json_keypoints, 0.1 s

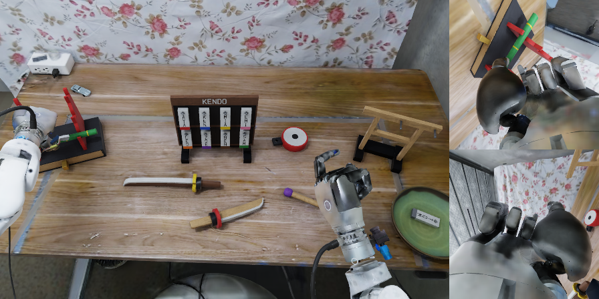R 436 -289 256, 92 -31 -22, -38 -66 -65, 35, tips 29 -136 246, 30 -181 245, 29 -143 144, 51 -138 138, 63 -148 117. L 609 446 121, 23 35 -91, 90 27 33, 29, tips -44 150 229, -42 188 229, -14 157 133, 6 160 130, 24 168 117. Camera 32 -28 877, 57 0 -82, -1 -100 0
{"right": {"points": [325.0, -250.9, 281.8, 446.2, -270.7, 273.7, 425.5, -306.7, 237.9], "thumb": [29.5, -136.3, 246.5], "index": [29.5, -180.8, 245.3], "middle": [28.6, -142.8, 144.4], "ring": [50.8, -138.5, 137.7], "little": [63.4, -148.2, 117.0]}, "left": {"points": [580.9, 404.1, 230.3, 630.7, 452.5, 129.4, 586.4, 439.2, 113.1], "thumb": [-44.2, 149.6, 229.2], "index": [-41.7, 188.0, 228.7], "middle": [-14.1, 157.5, 133.1], "ring": [5.5, 159.9, 130.3], "little": [23.5, 168.2, 116.8]}}

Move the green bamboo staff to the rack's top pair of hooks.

{"right": {"points": [325.0, -250.8, 282.0, 446.6, -270.0, 274.3, 425.1, -307.3, 237.3], "thumb": [29.7, -136.8, 246.3], "index": [29.7, -180.3, 245.1], "little": [63.3, -148.3, 117.0]}, "left": {"points": [579.3, 404.2, 223.1, 634.1, 455.0, 125.7, 588.4, 441.0, 106.3], "thumb": [-43.7, 150.5, 228.9], "index": [-41.7, 187.9, 228.6]}}
